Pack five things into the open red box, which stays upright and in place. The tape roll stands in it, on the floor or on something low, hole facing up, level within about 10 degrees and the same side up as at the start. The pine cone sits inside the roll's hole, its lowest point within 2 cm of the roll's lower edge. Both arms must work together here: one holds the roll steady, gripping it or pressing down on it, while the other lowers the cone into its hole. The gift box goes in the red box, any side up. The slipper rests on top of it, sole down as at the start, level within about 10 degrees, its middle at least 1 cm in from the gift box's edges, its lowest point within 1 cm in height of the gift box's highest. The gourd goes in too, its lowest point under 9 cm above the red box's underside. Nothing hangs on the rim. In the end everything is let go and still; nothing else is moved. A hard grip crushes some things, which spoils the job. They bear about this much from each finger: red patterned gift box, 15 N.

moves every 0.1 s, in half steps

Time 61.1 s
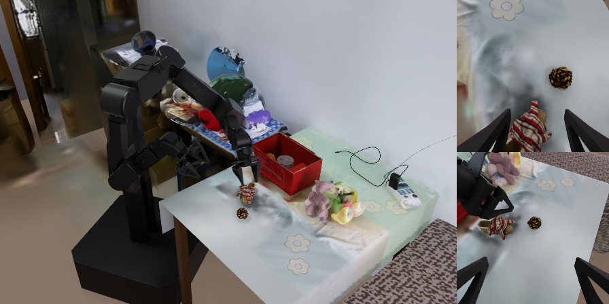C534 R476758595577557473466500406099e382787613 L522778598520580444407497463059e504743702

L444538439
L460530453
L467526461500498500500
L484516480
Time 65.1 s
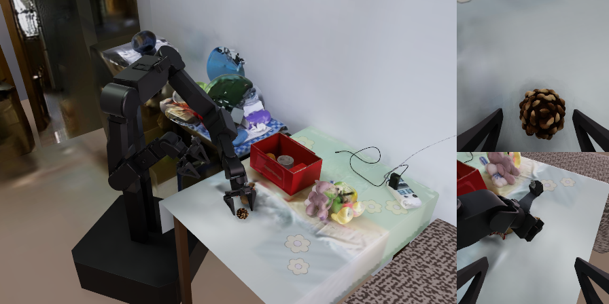C534 R476758595577557473466500406099e382787613 L515802580519580444407496463076e494746682

L500498500500502500495
L500500500500500500492
L500502500500500500492
L498502501500500500492
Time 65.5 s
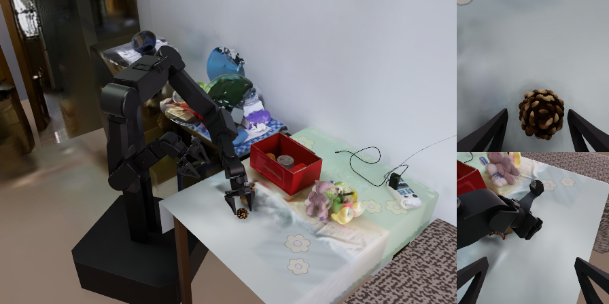C534 R476758595577557473466500406099e382787613 L515802580519580444407496463064e495746682

L498502501500500500492
L498502501501500502492
L498502501500500500492
L500500500500500500492
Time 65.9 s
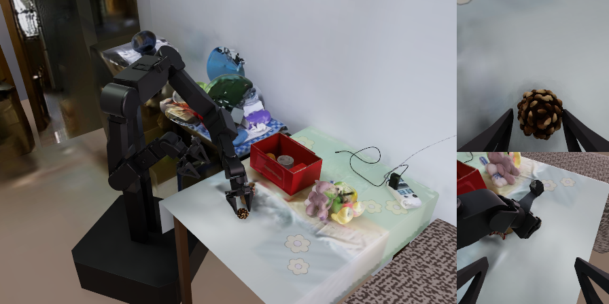C534 R476758595577557473466500406099e382787613 L515802580519580443407496463052e495746682

L500502500500500500492
L501502502500500500492
L501502502500500500492
L501502502500500500495
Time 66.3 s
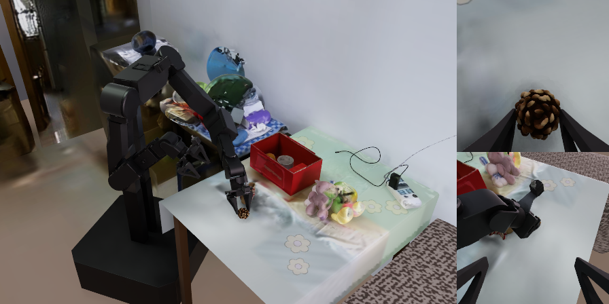C534 R476758595577557473466500406099e382787613 L515802580519580443407496463047e495746682

L501502502500500500495
R520472484503492514500 L501478502500500500506
R538448465504484522500 L501454502
R548426457494492502500 L499456498
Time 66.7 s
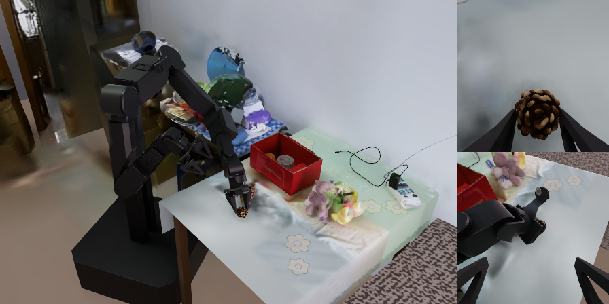C534 R479753594576561480469508405099e392784597 L513800580518582445407496464047e495746682

R538462471485480529500e634160096 L519444512490502495500
R550474484489474545500e644168229 L538442539487498494500
R566460476487480541500e642228340 L550442561490498495500
R567458456480490533500e600298417 L547448564492500496500
